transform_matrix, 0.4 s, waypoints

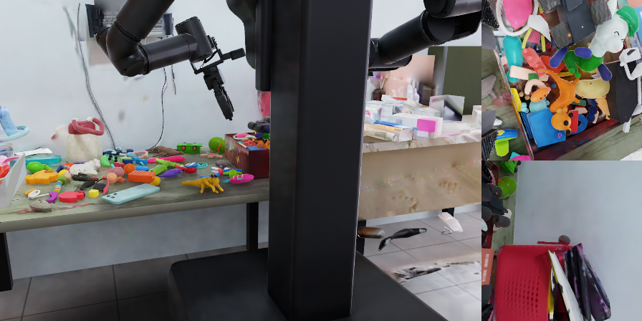R 265 -231 287, 95 13 -28, 13 -99 -1, 82. L 335 15 171, -12 -38 -92, -94 34 -2, 64. Camera -1040 453 405, 91 -31 -26, -32 -95 0
right matrix: 0.280 0.129 0.951 0.265 0.025 -0.992 0.127 -0.231 0.960 -0.011 -0.281 0.287; gripper: 0.082
left matrix: -0.320 -0.940 -0.121 0.335 -0.858 0.342 -0.382 0.015 0.401 -0.018 -0.916 0.171; gripper: 0.064

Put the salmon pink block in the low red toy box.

left matrix: -0.320 -0.939 -0.124 0.334 -0.852 0.342 -0.395 0.021 0.414 -0.021 -0.910 0.172; gripper: 0.065
